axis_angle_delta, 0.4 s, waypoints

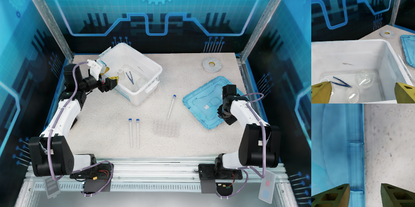R 262 -369 64, 18 -27 -94, -82 -57 0, 31. L 383 205 270, 68 -69 -26, -71 -71 1, 66. Camera -169 0 953, 50 0 -87, 0 -100 0

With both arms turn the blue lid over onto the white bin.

right position: 0.6 -0.8 -2.2; rotation: -0.29 0.84 0.46 0.2; gripper: 3.0
left position: 0.1 0.1 0.0; rotation: 0.30 0.62 0.72 0.8; gripper: 6.7
